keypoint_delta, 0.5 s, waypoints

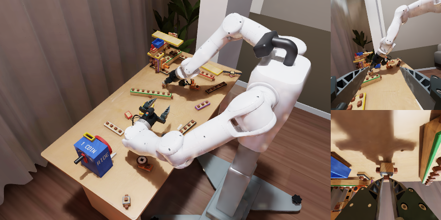R 3 982 1235, -54 71 46, -66 -1 -75, 13. L -21 884 923, 52 -8 85, 85 17 -50, 77. Camera 1036, 0 71 70, 100 0 0

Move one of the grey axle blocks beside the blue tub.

R592489509493500493509500512 L500500500504500498496499502
